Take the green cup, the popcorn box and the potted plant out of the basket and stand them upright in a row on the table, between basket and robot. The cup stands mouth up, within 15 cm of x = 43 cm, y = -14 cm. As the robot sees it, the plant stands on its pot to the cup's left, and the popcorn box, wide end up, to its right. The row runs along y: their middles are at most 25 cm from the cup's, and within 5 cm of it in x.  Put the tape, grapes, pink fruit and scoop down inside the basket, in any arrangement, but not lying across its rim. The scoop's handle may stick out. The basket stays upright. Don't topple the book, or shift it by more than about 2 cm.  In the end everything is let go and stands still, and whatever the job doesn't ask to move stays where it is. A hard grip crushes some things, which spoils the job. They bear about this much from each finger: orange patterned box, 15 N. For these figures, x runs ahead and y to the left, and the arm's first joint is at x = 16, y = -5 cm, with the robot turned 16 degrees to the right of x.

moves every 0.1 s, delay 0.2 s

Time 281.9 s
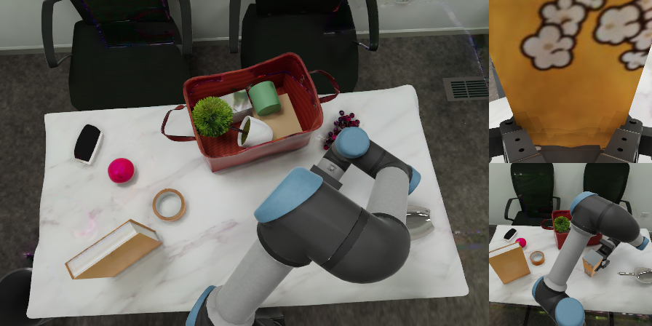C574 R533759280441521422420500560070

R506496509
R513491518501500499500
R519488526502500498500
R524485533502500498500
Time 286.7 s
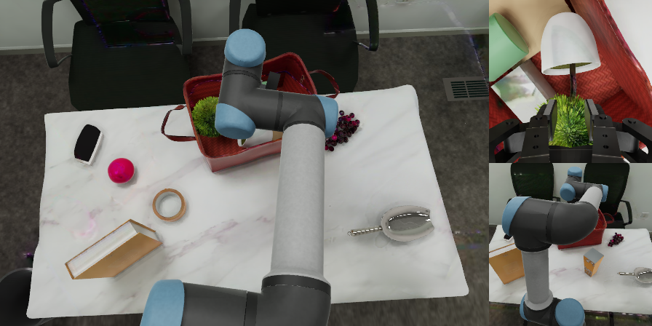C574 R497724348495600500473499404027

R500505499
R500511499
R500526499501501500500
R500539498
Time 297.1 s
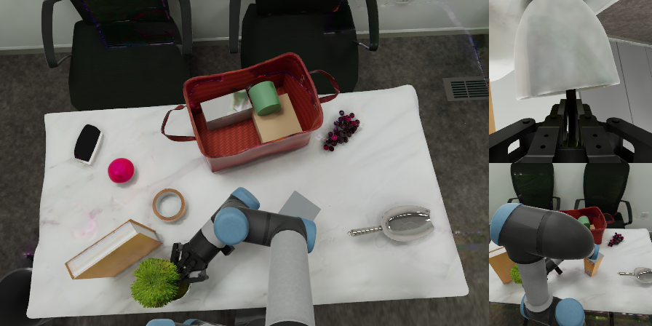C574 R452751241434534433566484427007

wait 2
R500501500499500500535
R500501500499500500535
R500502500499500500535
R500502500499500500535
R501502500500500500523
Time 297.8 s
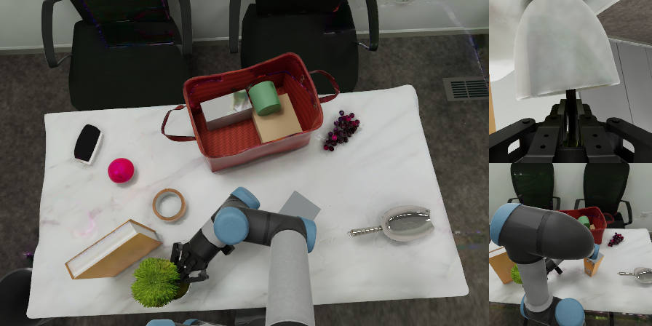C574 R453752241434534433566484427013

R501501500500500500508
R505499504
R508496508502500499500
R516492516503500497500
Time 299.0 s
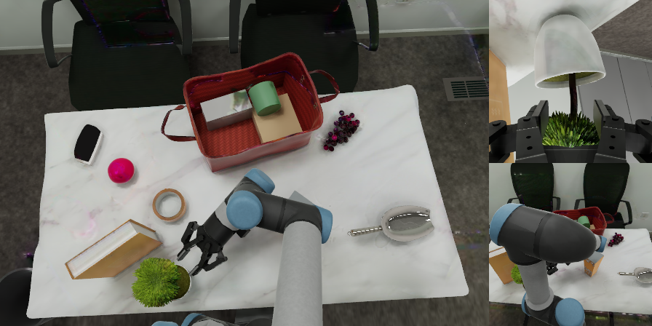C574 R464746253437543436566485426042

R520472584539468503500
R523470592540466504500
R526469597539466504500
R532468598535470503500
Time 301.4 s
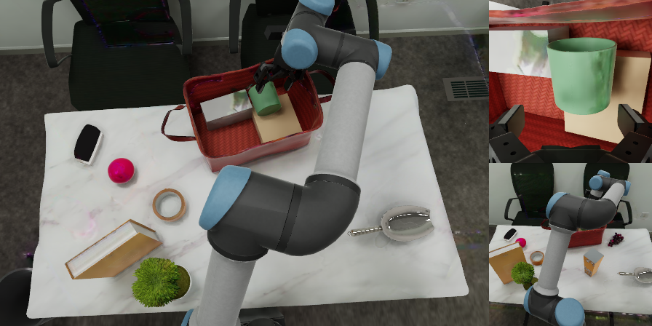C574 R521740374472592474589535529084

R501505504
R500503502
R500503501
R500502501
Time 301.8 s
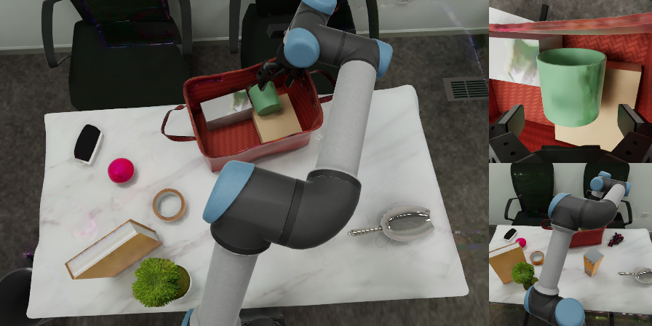C574 R522742376471593475588536531084

hold
hold
hold
hold
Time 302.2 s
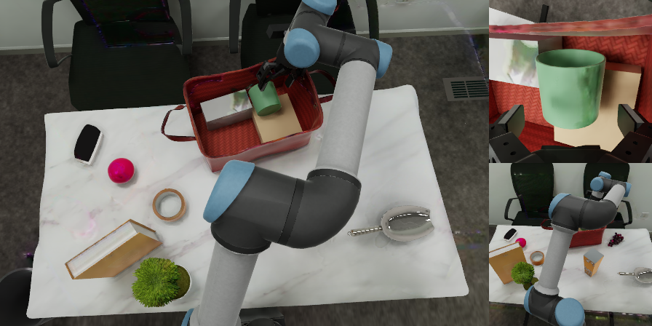C574 R522743377471593476588536532084

hold
R499505498
R498510495501501500500
R495520492502501500500
R493527488503502501500
R492526489
R492523490
R493519492
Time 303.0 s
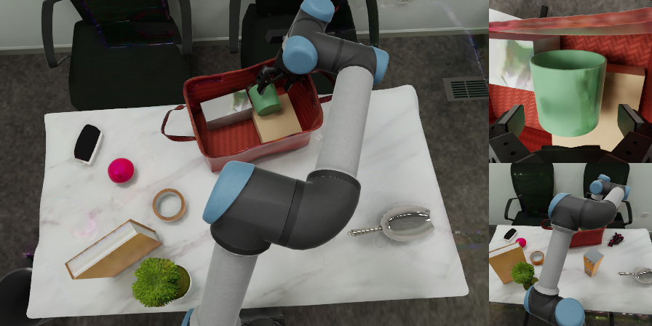C574 R521748375471593477588536531084

R493516493
R494515494
R493514494
R493514495
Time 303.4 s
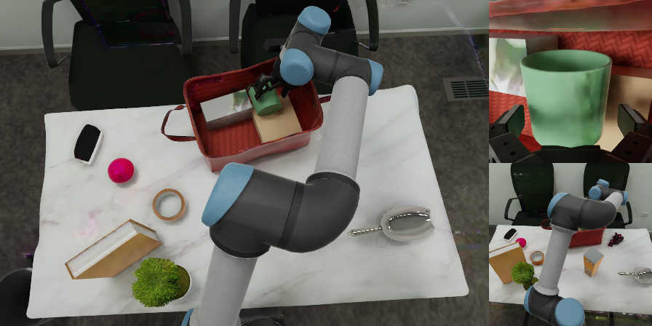C574 R520754373470593478588536531084

R492514495
R492513495
R492513495
R494510496500500500460
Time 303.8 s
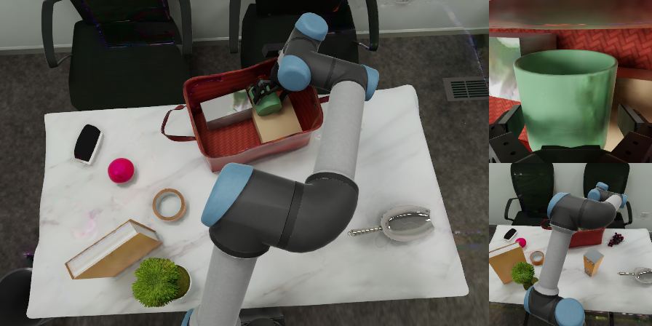C574 R519758372470593478588536531084

R495507497500500500460
R496504498500500500460
R497501498
R497495498500499500460
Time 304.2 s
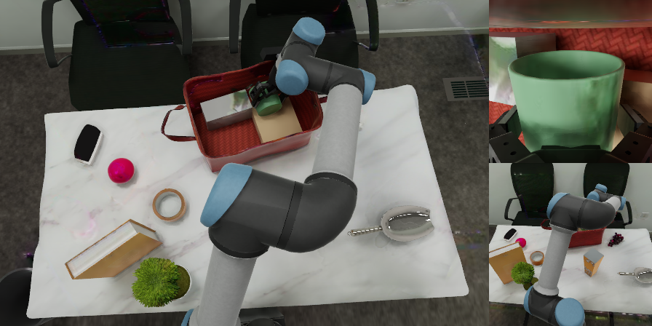C574 R518760372470593479588536531081

R497488498500499500460
R497477498500499500460
R497467499
R498453500
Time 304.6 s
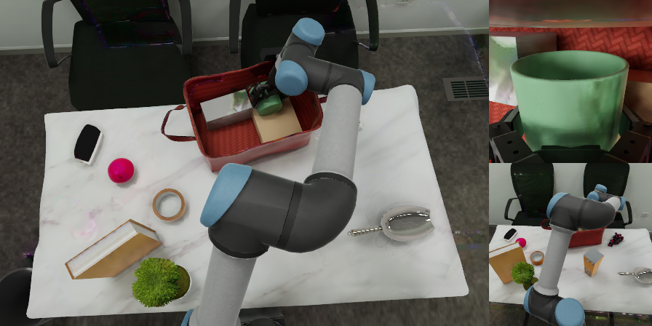C574 R518760371470593478588536531077

R498443500
R499445501
R499450500
R499464500
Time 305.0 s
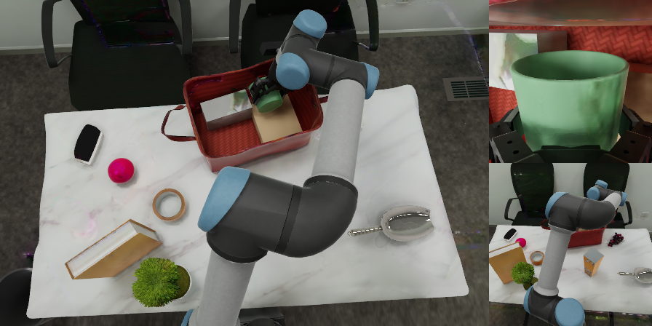C574 R517752371470593478588536531077

R499475500
R499484500
R499489500
R499492500
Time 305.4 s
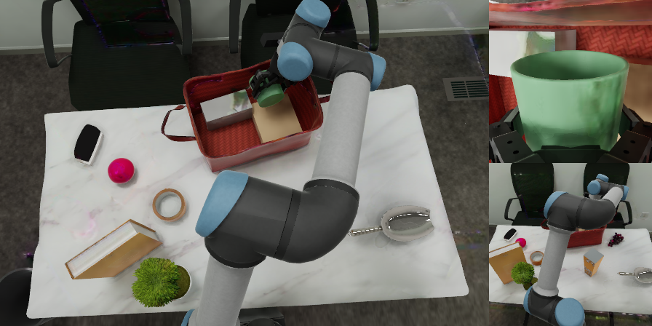C574 R517743371470593478588536531077

R499493500
R499494501
R499496501
R500498500
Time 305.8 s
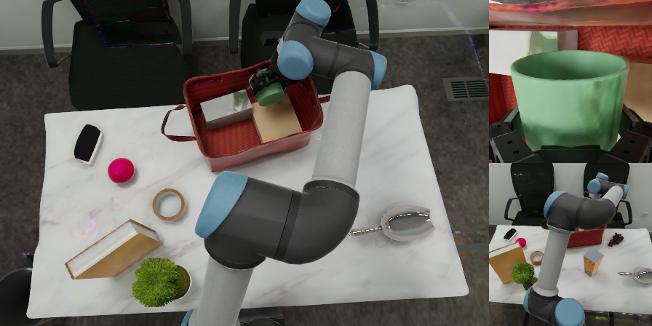C574 R517742371470593478588536531077

hold
hold
hold
hold
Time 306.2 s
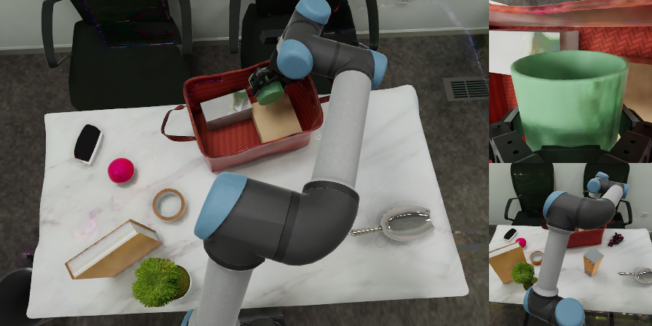C574 R517740371470593479588536532077

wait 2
R499498495499496501490
R498494491499492502490
R494483478499480504490
R491473466499469506490
R486459450499454510490
R483449438499442512490
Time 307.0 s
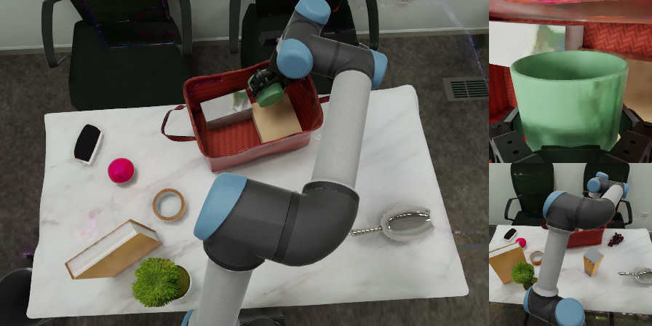C574 R516739369470592476585537538077

R479446427498434515490
R477447420496429517490
R474457414493427519490
R471466410491427520490
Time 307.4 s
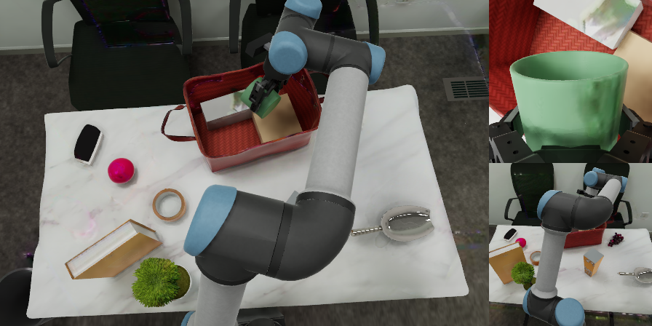C574 R513729355476590463557544569077

R469480407487428522490
R467490405485429522490
R465502403482431522490
R463511402479432522490
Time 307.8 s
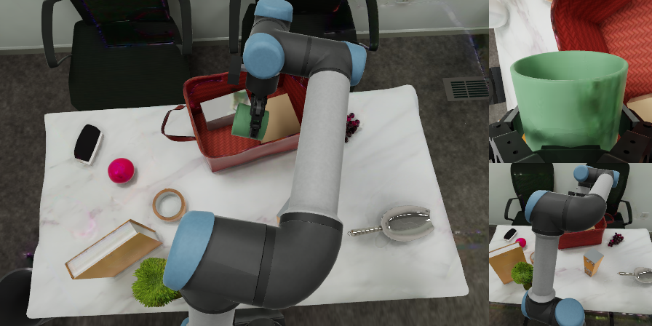C574 R506720334490584446500554584077

R463521402477433522490
R464527403475434522490
R469533406473435522490
R474538408471436522490
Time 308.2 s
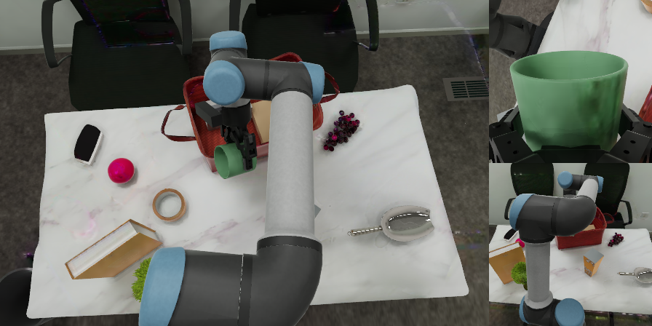C574 R497723311511574433447561559077

R483543414468438522490
R491547418465439522490
R505554427461442522490
R517559435458444522490
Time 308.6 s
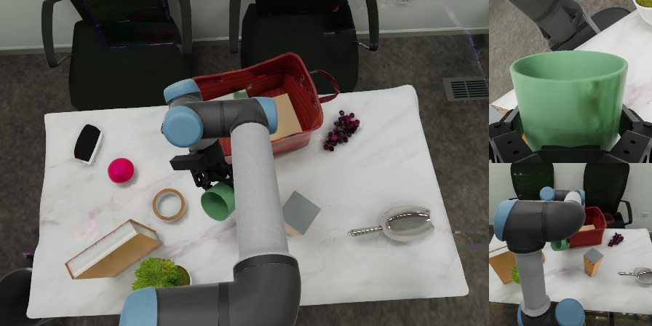C574 R490732289536562430417556507077

R526560446457449520490
R533560455457454518490
R530554465463463514490
R527547473470470510490
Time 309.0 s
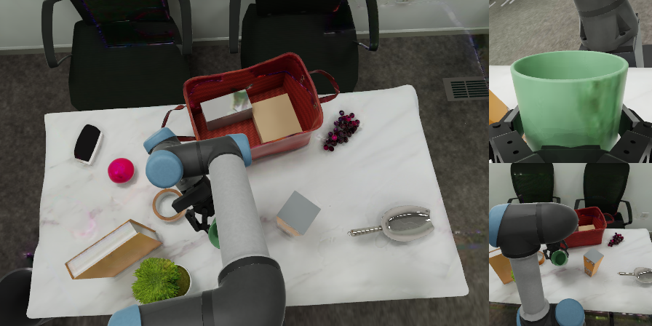C574 R492745273558548434419533452077

R520541481477478507490
R515537486483484505490
R510536491489490503490
R506535494493494502490
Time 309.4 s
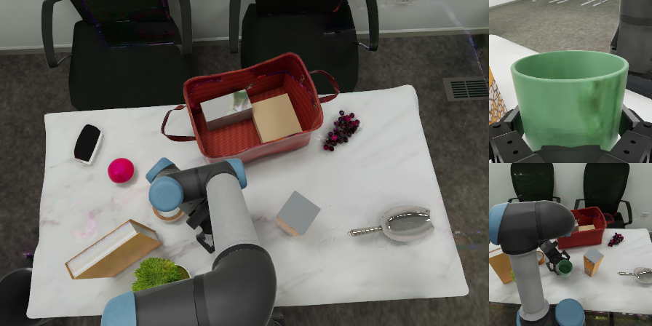C574 R499757266571538441434509426077

R504532496496496501490
R502530498498498501490
R501522498
R500515499
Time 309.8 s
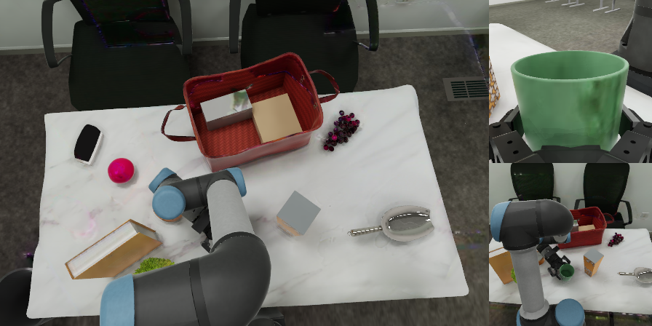C574 R501765264574535443439502421077

R500509499
R500505499
R500503499
R500502499
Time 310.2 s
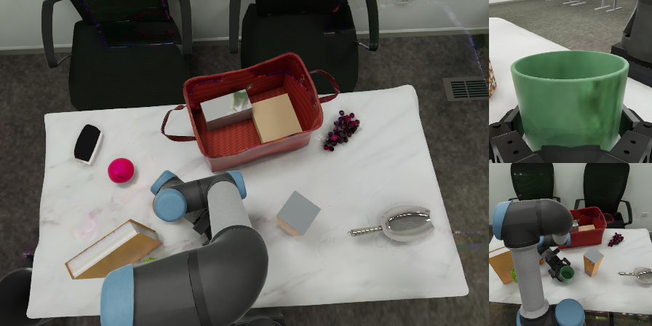C574 R501769264575536444439502421077

hold
hold
R500501500
R500502500
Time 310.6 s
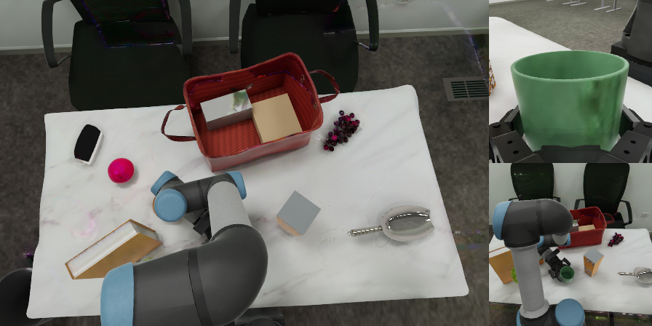C574 R501769264575536444439501421077

R500502500
R500503500
R500503500
R500503500
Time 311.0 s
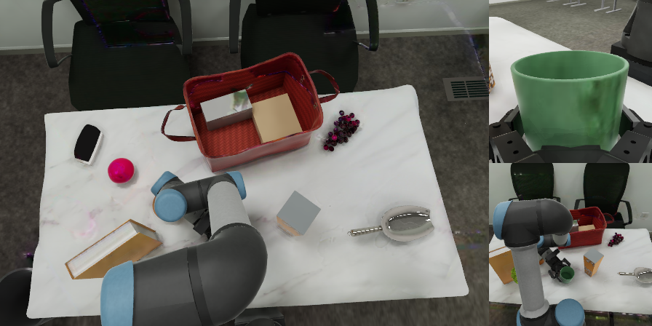C574 R501770264575535444439501421077

R500500500
hold
hold
R499498500
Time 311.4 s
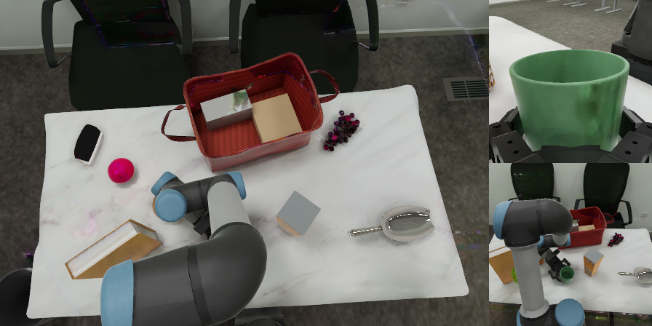C574 R501770264575535444439501420077

R499498500
R499499500500500500514
R500499501500500500508
R500500501500500500508
R500501501500500500508
R499500501500500500506
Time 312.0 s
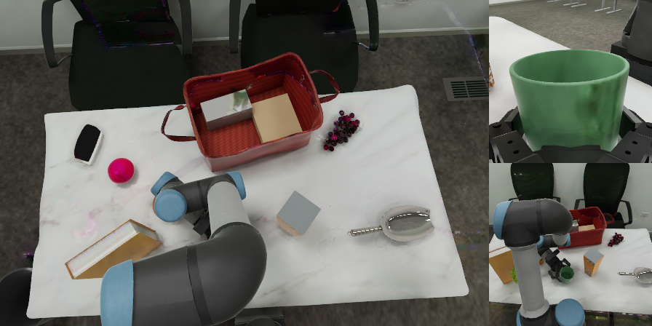C574 R501770264575535444439501420078

R499500502
R495497504
R492494507501500501500
R483487513502500502500
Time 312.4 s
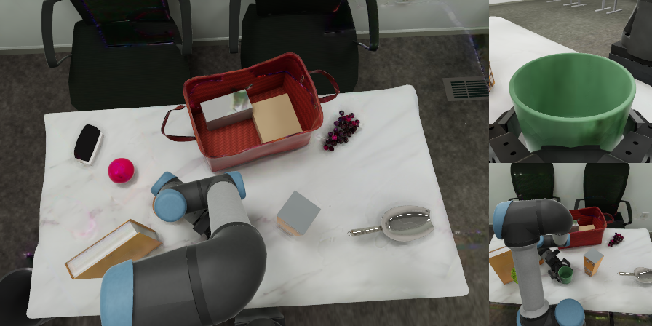C574 R501770264575535444440501420085

R476480518503500503500
R472476521509504502500
R470474523514509500500
R471476522524518496500
